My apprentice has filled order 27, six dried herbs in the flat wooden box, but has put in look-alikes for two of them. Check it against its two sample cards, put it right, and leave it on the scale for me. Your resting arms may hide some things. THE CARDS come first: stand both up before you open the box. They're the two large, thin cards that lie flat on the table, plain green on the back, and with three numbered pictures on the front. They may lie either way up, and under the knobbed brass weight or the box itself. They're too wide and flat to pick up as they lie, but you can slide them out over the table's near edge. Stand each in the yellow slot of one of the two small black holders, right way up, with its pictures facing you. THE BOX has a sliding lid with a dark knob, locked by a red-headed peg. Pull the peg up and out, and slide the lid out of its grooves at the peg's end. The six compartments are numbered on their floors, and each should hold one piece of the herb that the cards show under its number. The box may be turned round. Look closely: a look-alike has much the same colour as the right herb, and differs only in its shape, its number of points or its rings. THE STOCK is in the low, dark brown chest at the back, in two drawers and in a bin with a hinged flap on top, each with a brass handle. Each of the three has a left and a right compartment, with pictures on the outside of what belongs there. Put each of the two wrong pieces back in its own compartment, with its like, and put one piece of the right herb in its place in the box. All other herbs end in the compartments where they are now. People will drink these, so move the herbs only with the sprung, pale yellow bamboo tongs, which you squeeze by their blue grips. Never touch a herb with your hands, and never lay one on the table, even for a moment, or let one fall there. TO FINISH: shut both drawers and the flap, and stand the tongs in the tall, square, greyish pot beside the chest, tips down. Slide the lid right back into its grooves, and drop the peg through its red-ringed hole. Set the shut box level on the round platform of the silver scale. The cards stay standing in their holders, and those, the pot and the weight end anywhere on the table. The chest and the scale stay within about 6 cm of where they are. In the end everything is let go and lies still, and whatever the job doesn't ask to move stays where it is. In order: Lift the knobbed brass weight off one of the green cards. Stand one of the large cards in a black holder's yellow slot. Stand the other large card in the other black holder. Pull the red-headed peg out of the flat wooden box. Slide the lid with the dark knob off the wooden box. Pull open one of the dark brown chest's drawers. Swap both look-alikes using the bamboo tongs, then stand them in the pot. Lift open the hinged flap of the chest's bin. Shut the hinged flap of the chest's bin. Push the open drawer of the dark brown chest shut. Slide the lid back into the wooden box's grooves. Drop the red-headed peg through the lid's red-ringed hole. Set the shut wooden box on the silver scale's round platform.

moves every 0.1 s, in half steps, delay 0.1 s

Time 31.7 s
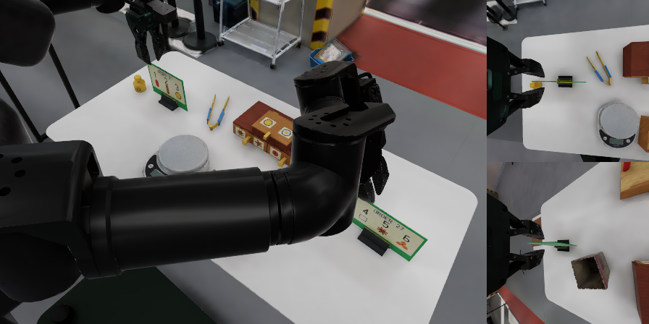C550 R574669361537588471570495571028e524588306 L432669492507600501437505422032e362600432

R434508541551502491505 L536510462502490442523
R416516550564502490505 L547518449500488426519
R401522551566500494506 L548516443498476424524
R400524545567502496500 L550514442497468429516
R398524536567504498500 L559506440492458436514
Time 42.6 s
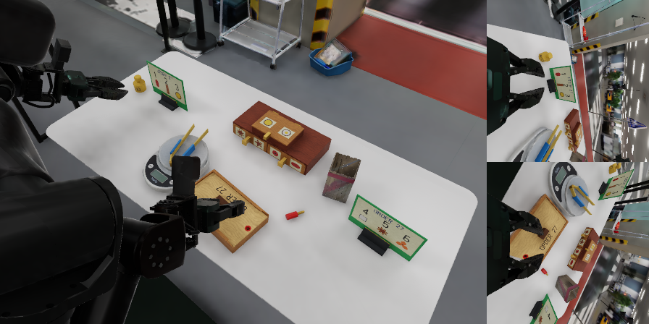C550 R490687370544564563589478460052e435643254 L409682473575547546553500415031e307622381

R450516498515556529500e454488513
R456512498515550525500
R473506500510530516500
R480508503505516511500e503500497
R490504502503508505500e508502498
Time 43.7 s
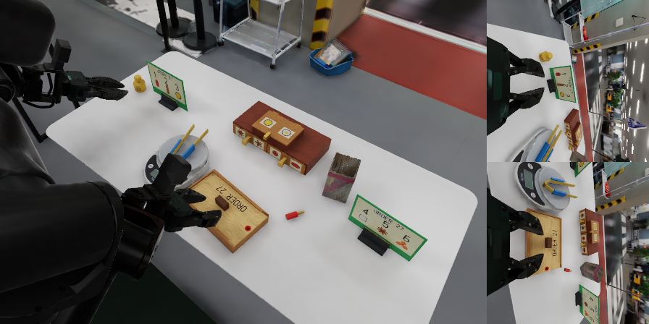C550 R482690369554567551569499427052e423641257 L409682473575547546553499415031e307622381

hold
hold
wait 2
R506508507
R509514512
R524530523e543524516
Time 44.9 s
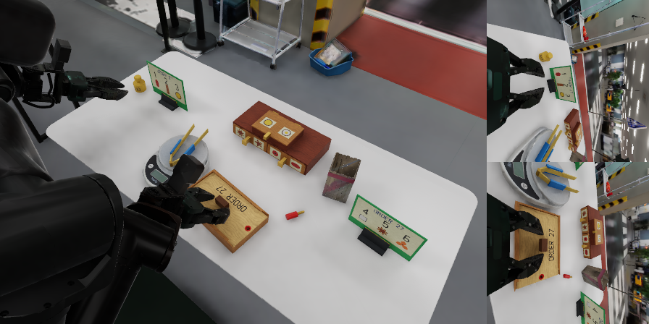C550 R487698376553568551569501427051e432646262 L409682473575547546553499415031e307622381

R508498500499498496494
R502500501500498498494
R502500501500500500494
R502500501500500500494
R502500500500500500494
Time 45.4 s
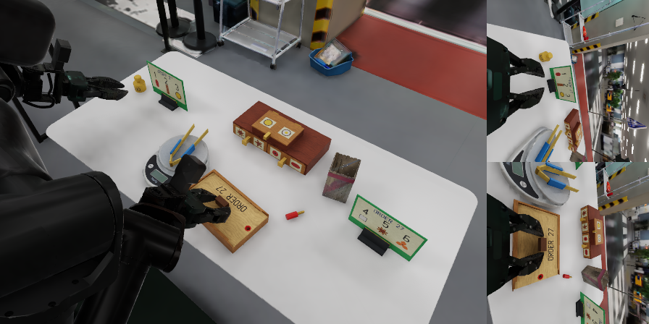C550 R488698376553567551569500428042e437647261 L409682473575547546553499415031e307622381

R500500500500500500494
R500500500500500500494
R500500500500500500494
R500500500500500500494
R500500500500500500494
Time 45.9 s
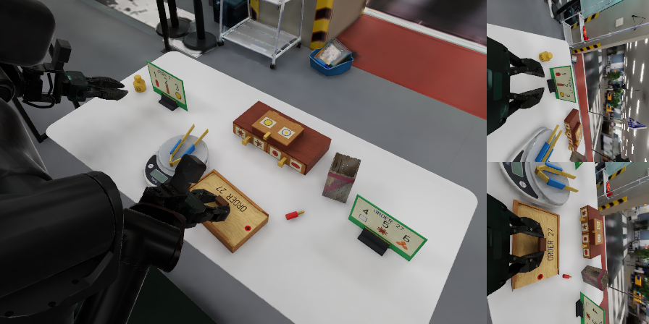C550 R488698376553567551569500428036e437647261 L409682473575547546553499415031e307622381

R500500500500500500495
R508500492500500500495
R517502484500500500507
R535502465e542490463
R546502452e553484450
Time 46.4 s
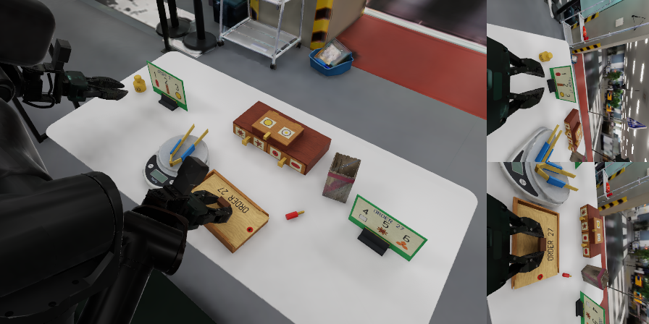C550 R490698374552567552570501428036e440646258 L409682473575547546553499415031e307622381

R561504438
R562502435
R565504430
R565502430
R565502428e528464448
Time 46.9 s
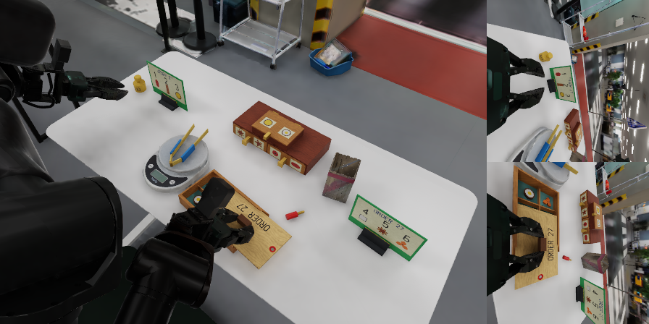C550 R505698359553567552570501429036e449640245 L409682473575547546553499415031e307622381

R565502428e527462450
R565502430
R565502430
R562502433
R557500439
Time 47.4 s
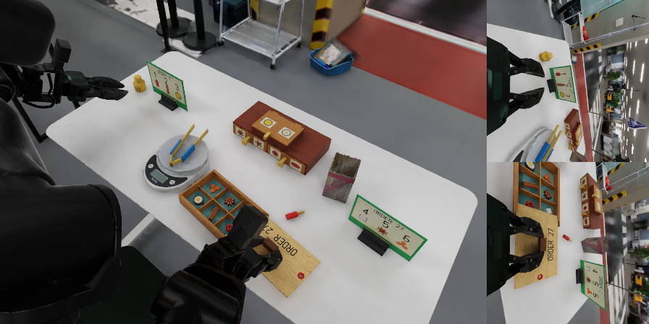C550 R520698343553567552570501428036e454631235 L409682473575547546553499415031e307622381

R539492457
R524484473
R508488490
R503494497
hold
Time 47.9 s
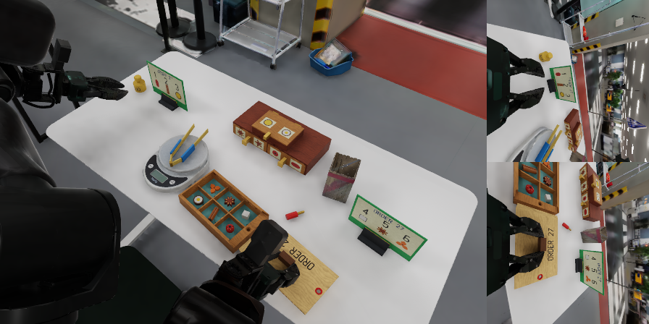C550 R526697337553568551569500428036e455628231 L409682473575547546553499415031e307622381

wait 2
R510502498500500500490
R517508494
R522528490
R522544490
R513540493
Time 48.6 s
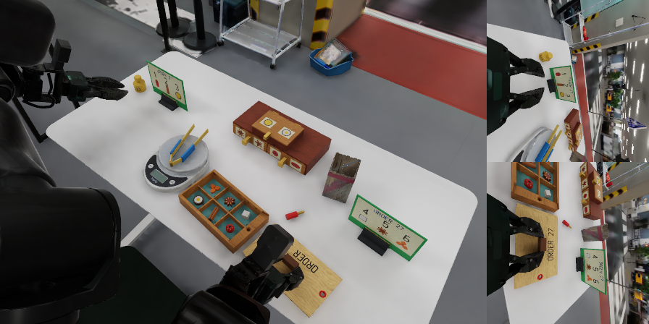C550 R529702335553567551569500428036e456628232 L409682473575547546553499415031e307622381

R503528497
R500512502
R500506500
R500502500500500498525
R500502500500500498525
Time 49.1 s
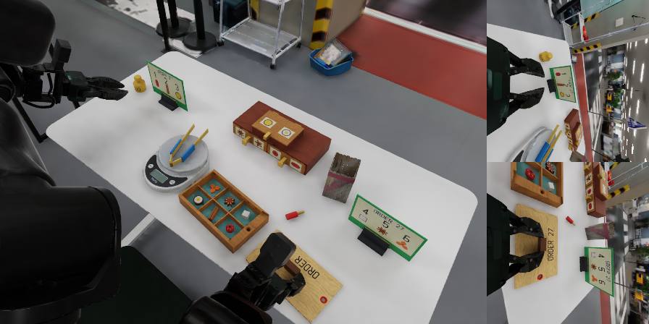C550 R530705335553568551569500428037e456629233 L409682473575547546553499415031e307622381

R500502500500500500520
R500500500500500500508
hold
hold
hold
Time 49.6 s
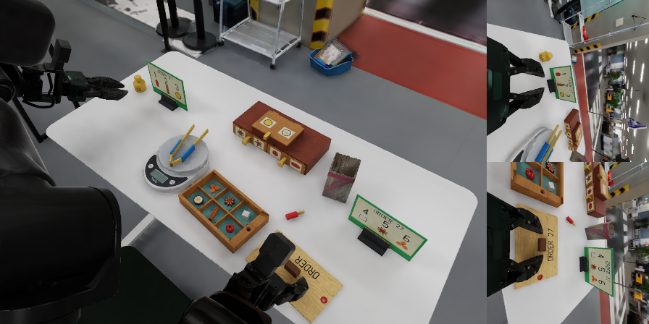C550 R530705335553567551569500428059e456629232 L409682473575547546553499415031e307622381

R497492497
R494484491
R487468489
R479458491
R484464527504498499500
R490476558
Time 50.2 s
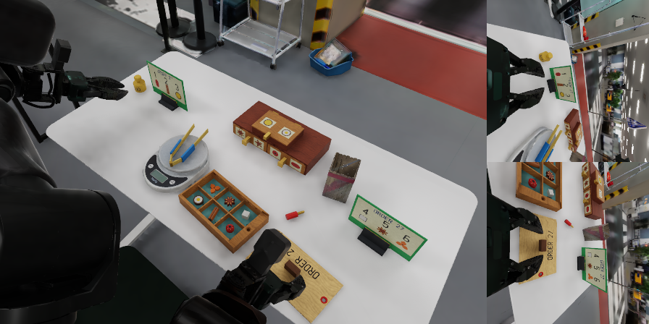C550 R527698335554567551570499428059e456629233 L409682473575547546553499415031e307622381

R492478601508496498491
R493472630512494497491
R492476636510492498488
R495478637507492496492
R495482639503494497492
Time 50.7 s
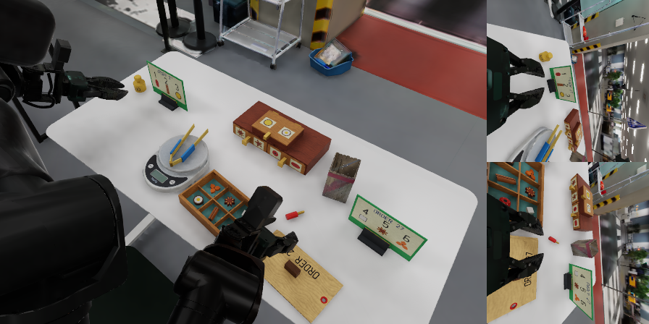C550 R525693363553563557573501431047e462640250 L409682473575547546553499415031e307622381

R493488640502494500495
R493492640499494502500
R495498637495494503500
R494498625495494503500
R493500607494496501500
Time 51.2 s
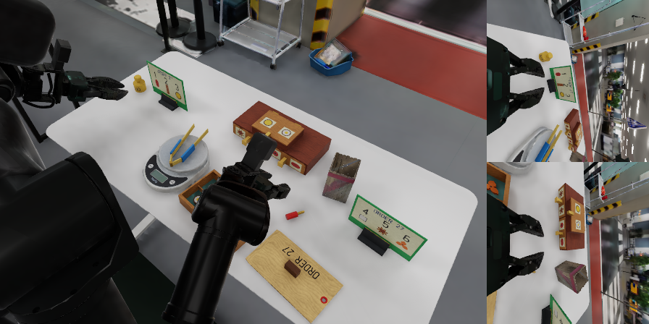C550 R523693396549566557576501434043e470650278 L409682473575547546553499415031e307622381

R498500568
R497500540498498500500e531490534
R501504514e527492510
R501502506
R498500500
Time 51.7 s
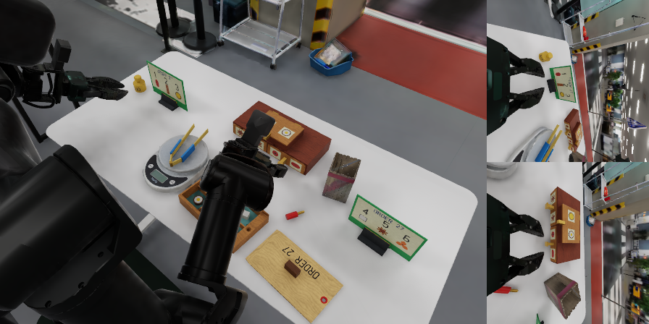C550 R523693406549567556576499435043e475649291 L409682473575547546553499415031e307622381

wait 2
R503508505
R510516514
R521534528
R534546537e530486532
R526538529e531486527
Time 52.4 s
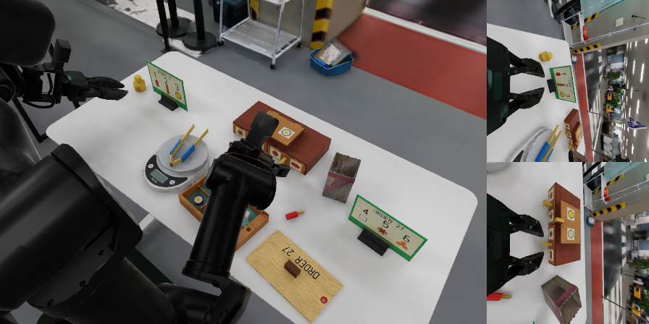C550 R527699411548567557576500435043e477649293 L409682473575547546553499415031e307622381

R517526518
R505512511500500502494
R503504503500500500494
R500500502500500500488e512494499
R500500502500500500488e512494499
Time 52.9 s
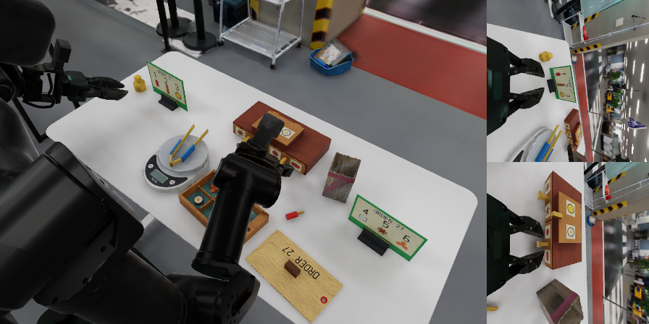C550 R529702414548567556576500435038e480647296 L409682473575547546553499415031e307622381

R502502500500500500488
R498502500500500500488
R500502500500500500488
R502500500500500500488
R502500500500500500488
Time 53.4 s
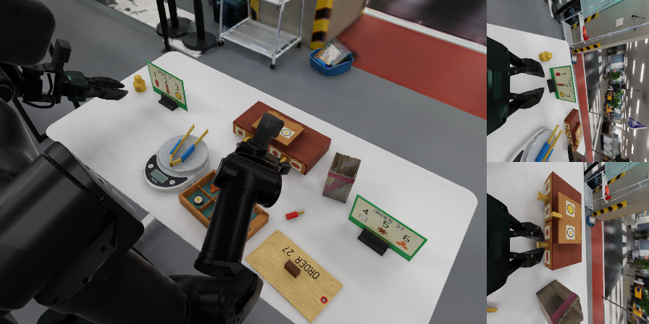C550 R529702414548567556576500435019e481647296 L409682473575547546553499415031e307622381

R500500500500500500490
R500500500500500500491
R500500500500500500494
R494500493500500500494
R488500486500500500504
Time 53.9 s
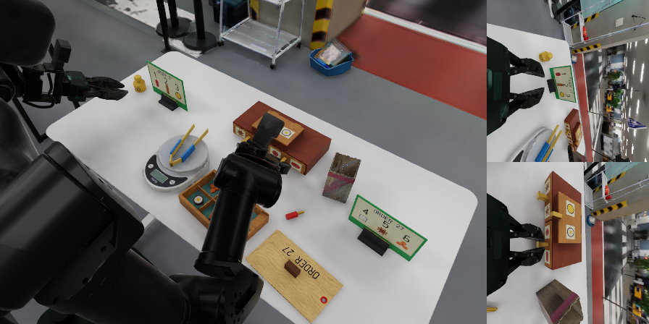C550 R529702414548567556576500435016e481647295 L409682473575547546553499415031e307622381

R474500471
R465500459
R460500454e493504448
R460500454e493502448
R460500454
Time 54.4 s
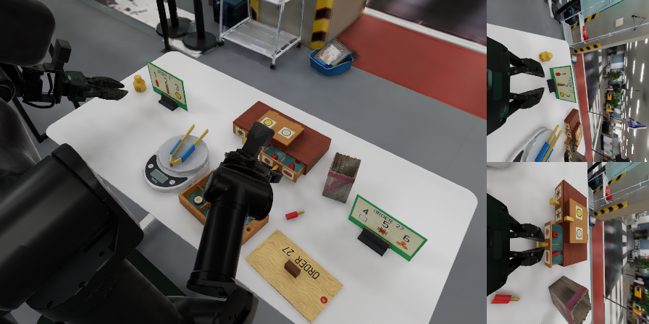C550 R521702404548567556576500435016e479648286 L409682473575547546553499415031e307622381

R460500454
R469500466
R480500478
R489500488
R495500495
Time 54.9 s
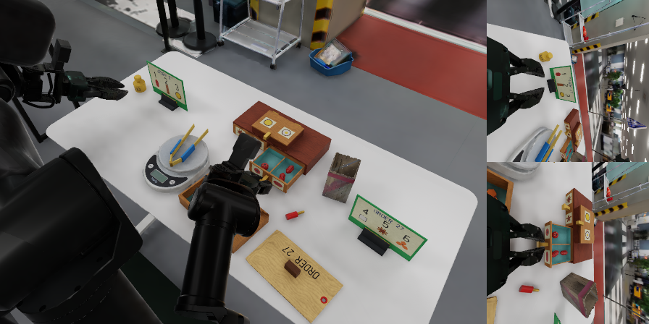C550 R516702397549567556576499435016e477648278 L409682473575547546553499415031e307622381

R498500499500500502524
R498500499500500502524
R498500499500500500519
R498500499500500500508
hold
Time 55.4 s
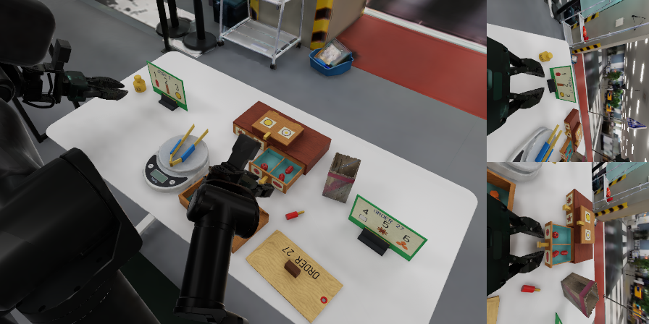C550 R515702397548567556576500435038e476648277 L409682473575547546553499415031e307622381

hold
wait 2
R497490497
R494480493
R487462489501496498500
R482450484501492498500
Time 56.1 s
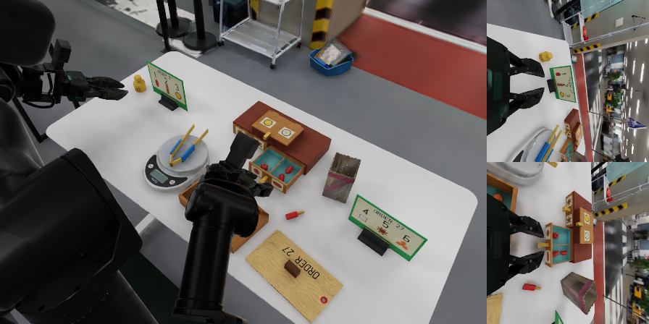C550 R513698395548567557577499436039e478647274 L409682473575547546553499415031e307622381

R469456493508474490510
R465462507516458480510
R450470506518442471518
R437468512519432469514
R440476507515430461516
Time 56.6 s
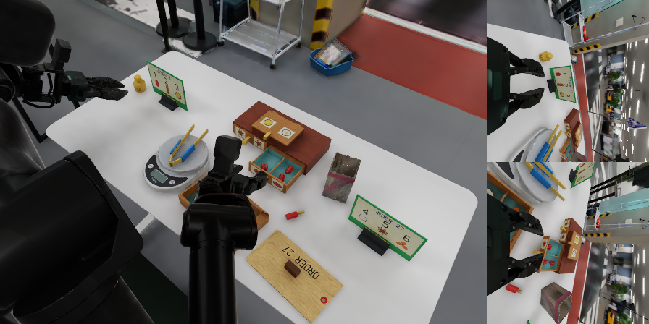C550 R503687397530549582595489472056e488638262 L409682473575547546553499415031e307622381

R444482508512432456511
R452494508508436451510
R459496508507438447506
R463504507506440443505
R469504508506444441500
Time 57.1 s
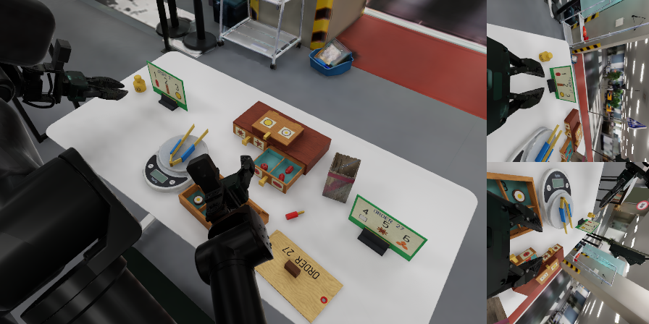C550 R490683400494534594580446525069e500627259 L409682473575547546553499415031e307622381

R469508510504446439500
R472506511505446437500
R470506512503448435500
R470508512498450435500e519494534
R463500515496452433500e517496535
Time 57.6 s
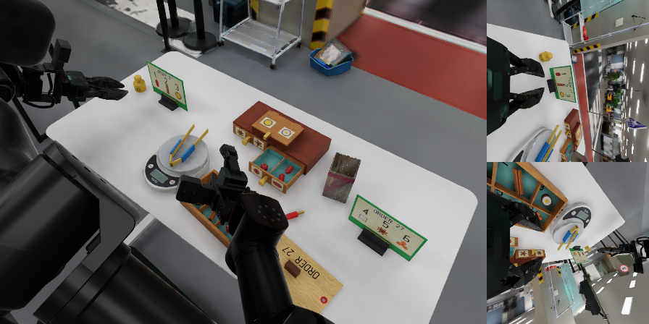C550 R481686401471544585517415550071e507624267 L409682473575547546553499415031e307622381

R462496520496456433500
R450490521493460432500
R445492520490462428500
R435486522486468427500
R436484524484474426500
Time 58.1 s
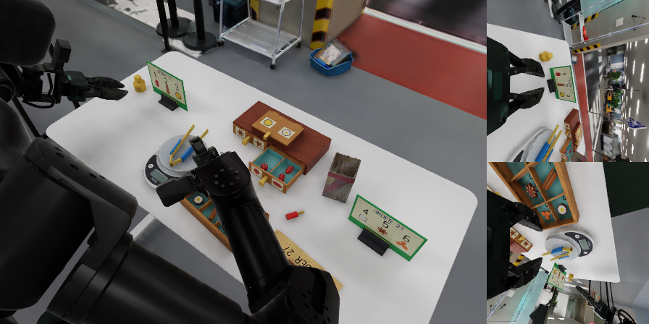C550 R472687405480568571452430554071e509625279 L409682473575547546553499415031e307622381

R426480525484476428500
R428482524482478426500
R434486523484480434500
R444488522488482441500
R468496514490490461500e456510573
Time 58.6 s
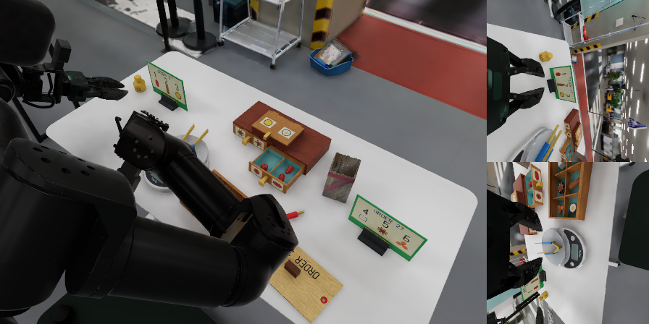C550 R456683409522580556413491548071e502630308 L409682473575547546553499415031e307622381

R478498510495494481500e471506540
R499502504498498490500
hold
R503498503
R502500501
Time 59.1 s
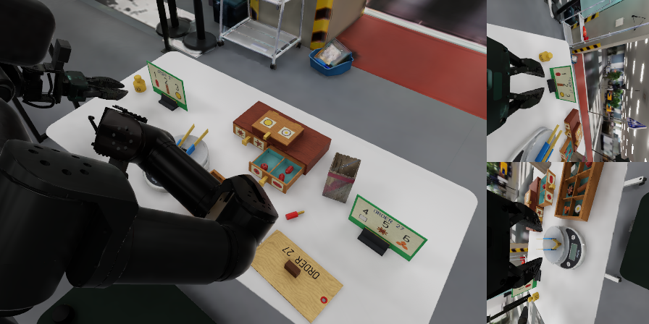C550 R453683411527579555411499545071e497631316 L409682473575547546553499415031e307622381

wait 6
R503506505
R505512511
R509524520
R514534530
R518542531
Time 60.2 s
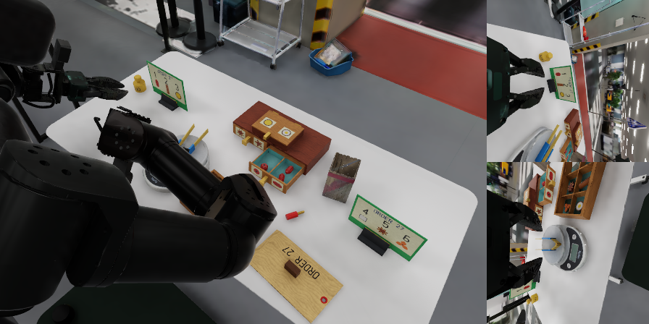C550 R455688415527579555411500545071e496631317 L409682473575547546553499415031e307622381

R516544531
R512532522
R507520513
R502508508502500500470
R499504504500500500470
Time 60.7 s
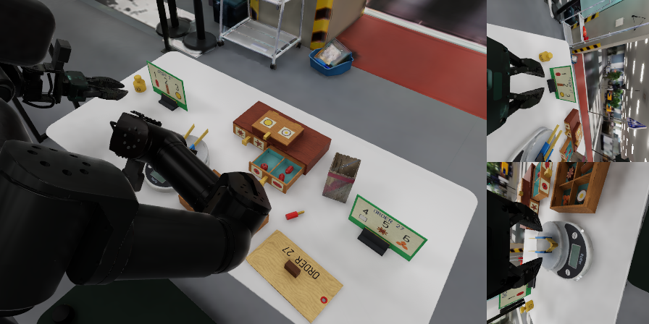C550 R458695420528579555411500545065e494631319 L409682473575547546553499415031e307622381

R498502500500500502477
R496500499500500502491
hold
hold
hold
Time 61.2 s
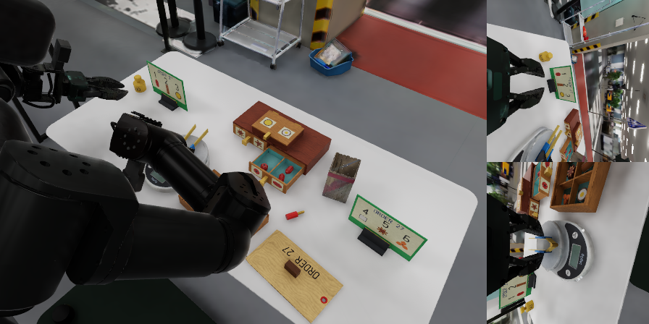C550 R458695420528579555411500545044e495631319 L409682473575547546553499415031e307622381

R500488500
R500478500
R502466500502504510500
R505460497505508519500
R512464491508516541500
R513474486513522561500
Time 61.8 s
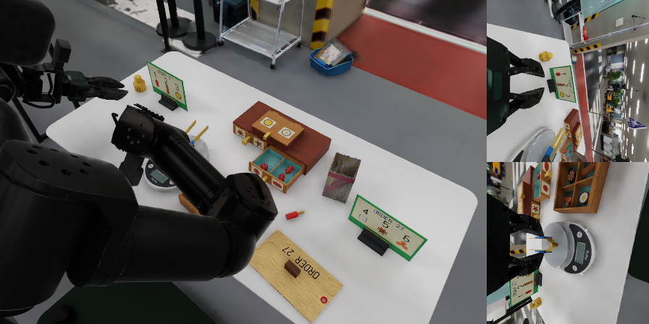C550 R458688419517581556415484549044e498631313 L409682473575547546553499415031e307622381

R522476482515526570500
R521474478517528576500
R527472475517530576500 L509502496
R526474473515532577500 L518502489
R529474468516534574500 L552502471502502500500
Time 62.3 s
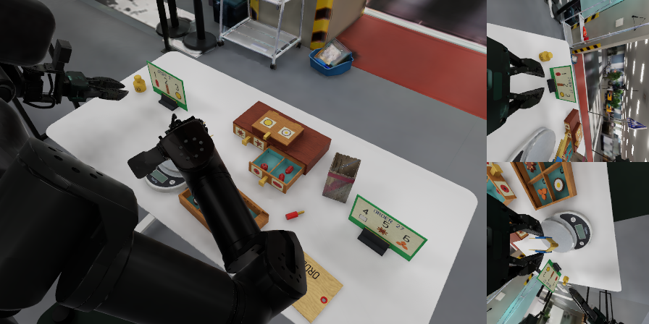C550 R462681414479569569461429559044e503632288 L411682472575547547553499415031e308623381

R530472464518536572500 L580504457501504498500
R532476453518538572500 L607504441501506496492
R533476449517542570500 L620504435501506496492
R536480439516546566500e458494395 L628502427501508496490
R535478434518548566500e450490399 L627502429501508496494
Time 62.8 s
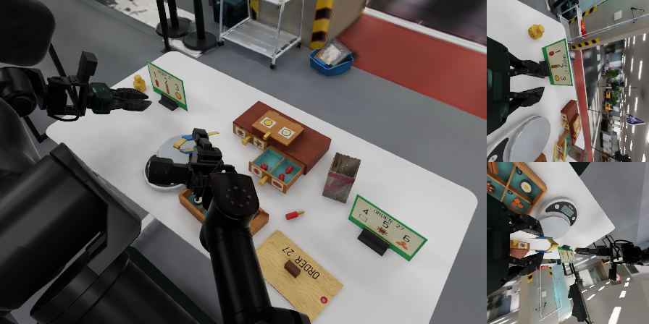C550 R469672405471539587527416547044e500630264 L432684460576546546551500414024e315630383

R537482427514550565500 L627502429500508494493
R538484422511552561500 L627502431500508494495
R538486421507556560500 L627502431501508496492
R536494421500558560500 L625502432501506496494e590552488
R535500423490558558500 L625504432501506496494e595548483
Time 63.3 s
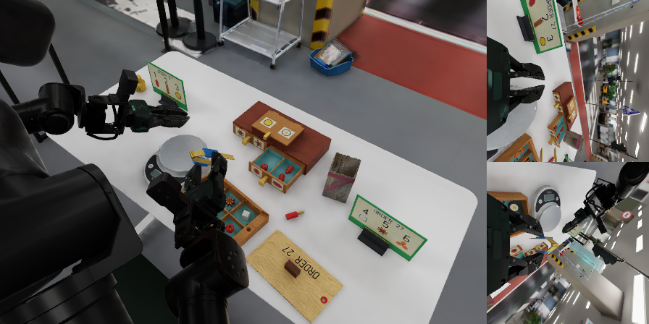C550 R481667385507519598586450504044e485626241 L466685442581542542546500411012e335644382

R533504426483558558500 L623506430501506496500
R533504432479556555500e420498458 L623504432501506496500
R533510434472556554500e409522481 L623506432501506498500
R534504444474550546500 L609506440501506498500
R532498455478542536500 L596504447501506498500
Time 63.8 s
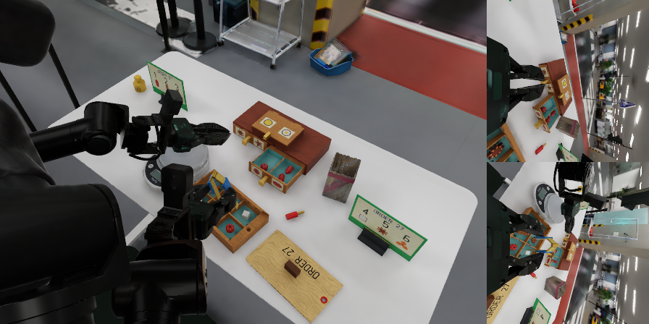C550 R489672367536553577592492462044e467627233 L497687425584539539542500409008e357652379

R527494475487528522500 L562504466500504498492
R523486492496516509500 L536500481500502498492
R512494497499506504500 L513502495e509496518
R508494500 L507498496e503496520
hold
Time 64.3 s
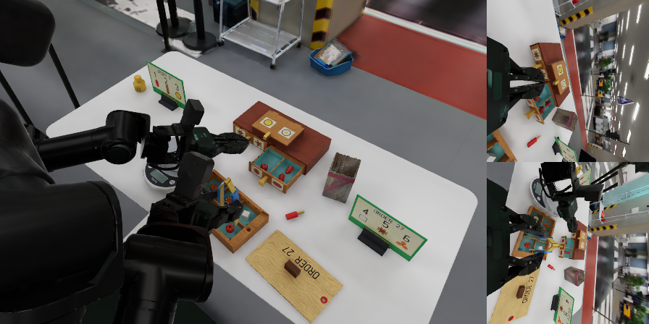C550 R492672363539562568587499450044e457634238 L505688421585538537541499409000e366653379

hold
hold
hold
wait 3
R501508498498500500495 L507504504
R500516494498500500505 L516508508
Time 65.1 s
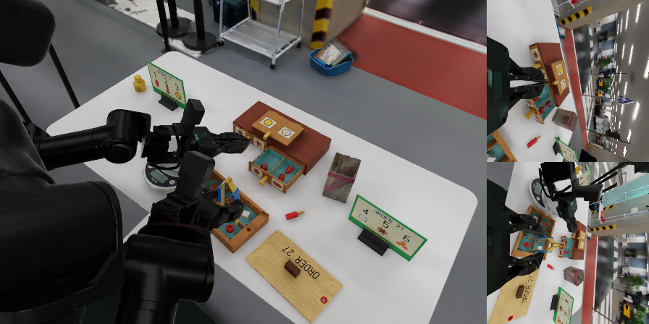C550 R492672363539562568587500450044e457634238 L506688421585538538541499409000e368652381

R502528493 L536514514
R502536491 L550520520e554488526
R500542494 L553520522e555484532
R499544496 L549518523
R499534496 L532494511
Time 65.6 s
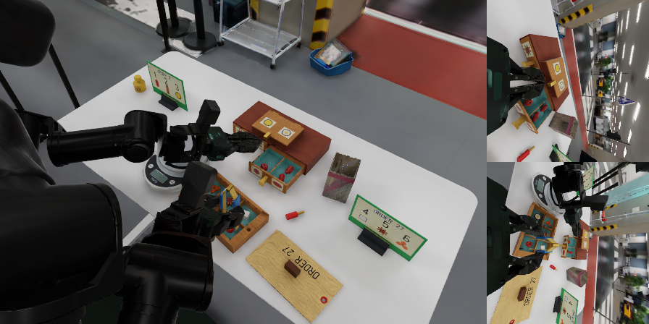C550 R493679362539562568587500450042e458632236 L517692426585538538541499409000e377650385

R497524497e512494497 L513472503500498502500
R500512498e514496497 L507458504e499488531
R500508498 L511450510501500496500e497486538
R498504500500500500490 L517448520505502495500
R498504500 L525454525
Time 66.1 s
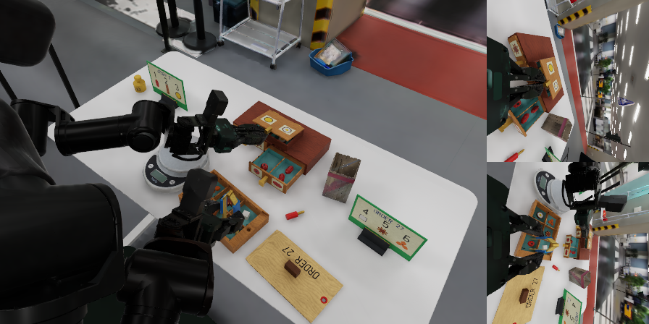C550 R493682362539562568587500450040e459631235 L520684428585537538542499409000e381647390

R500504498498500500485 L531452534503500495500
R500504498498500500488 L535446541
R500504498500500500489 L536454547e533468541
R500504498500500500489 L539458550e538462546
R500504498498500500489 L540466554
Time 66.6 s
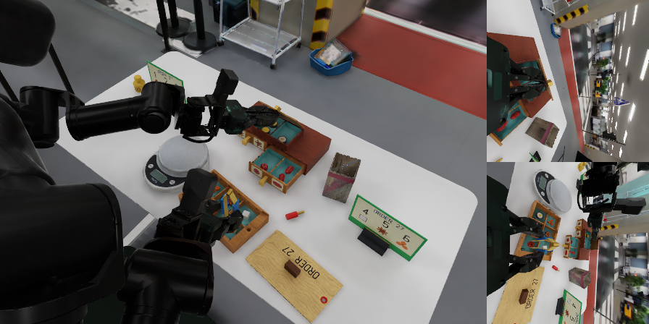C550 R493682362539562568587500450036e460631235 L528673438585535539542499409000e388642396

L541474550
Re512496499 L532484537
Re512496497 L522490530
L510498514e512484514
L503496505e501490514
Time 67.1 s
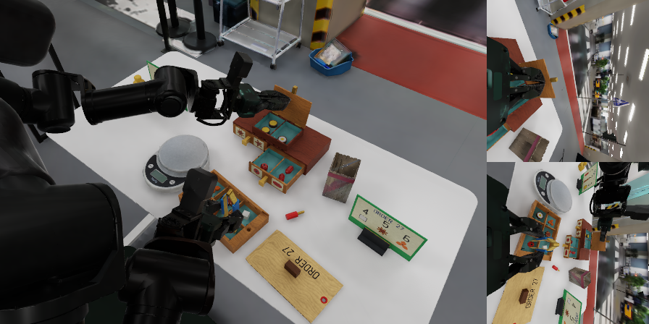C550 R493682362539562568587500450036e461631235 L535670446585535539542499409000e395636401

hold
hold
hold
R500496498 L489496499
R500488498 L478494495
R500470500 L442494475
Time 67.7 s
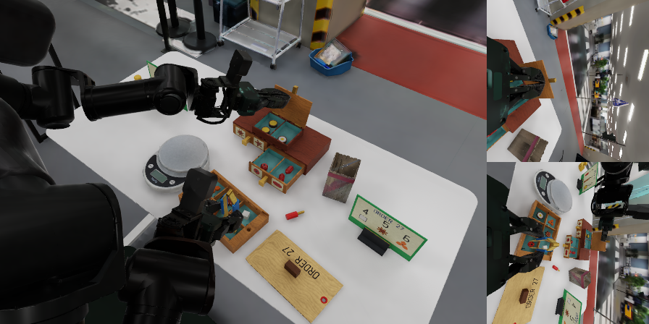C550 R493682361539563567587499451036e461631235 L533669446585534539542500409000e391636403

R501452504 L412490462
R506438509 L392482463495500503514e389516519
R506436509506502499490 L383474469491498506506e389506519
R506448509 L377458493485494514508
R506460509e523498502 L374454507478492520500
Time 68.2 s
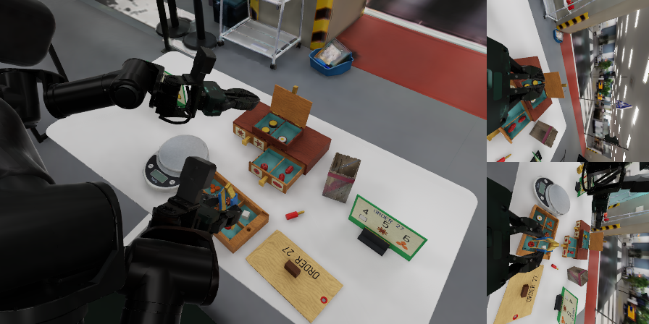C550 R492673361538564567587500450036e461632236 L505666439581545538545496411006e370638408

R506474507e529494499 L375440527479488522511
R506480507 L371444530479488522509
R501486506 L371454536483488516512
R501486506 L366468541485488516509e442482508
R501486506 L367494543491492513510e419482497
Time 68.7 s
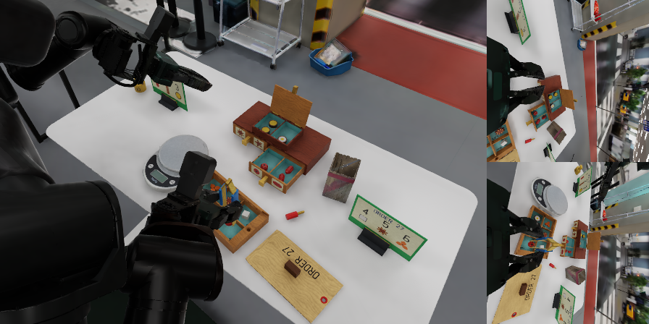C550 R493671361539564567587500450036e463632236 L471655445566566534555488417021e352632412

R501488506e522492497 L368506549498492507506
R501492504e524490496 L367532545503496503506
L373544546506500499500
L375564545511500495500
L379574544515500492500
